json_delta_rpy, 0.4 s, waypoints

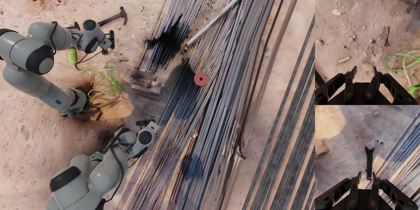R 381 -180 41, -1 -1 -100, 96 -29 0, 41. L 352 504 21, 0 0 -100, -34 -94 0, 60. Camera 480 -109 1305, 3 6 -100, 92 -40 1

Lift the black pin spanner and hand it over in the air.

{"right": {"position": {"x": 11.3, "y": 4.9, "z": -0.9}, "rotation": {"roll": 0.4, "pitch": -0.7, "yaw": 0.2}, "grip": 0.46}, "left": {"position": {"x": -1.5, "y": -3.0, "z": 61.0}, "rotation": {"roll": -0.1, "pitch": 0.3, "yaw": -0.1}}}
